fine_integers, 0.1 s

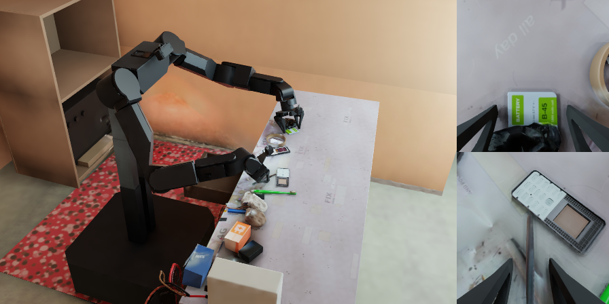R 530 -65 13, 35 48 -80, 80 -60 0, 41. L 549 336 14, 32 -28 -91, -68 -74 -1, 79. Camera 900 -1533 1167, -28 78 -56, 94 33 0
53036,-6473,1333,-24481,-12289,-8096,4068,54852,33598,1384,27292,-10672,6141,7946

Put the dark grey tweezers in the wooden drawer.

52979,-6369,1244,-24537,-12191,-8123,0,54880,33548,1385,27292,-10672,6141,3898
